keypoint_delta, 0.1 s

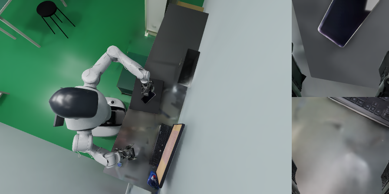R -96 1183 -234, 80 57 19, 24 -1 -97, 121. L 21 1177 351, 18 93 -31, -95 25 20, 108. Camera 1373, 0 97 23, 100 0 0

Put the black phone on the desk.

L509509484495501535477513497
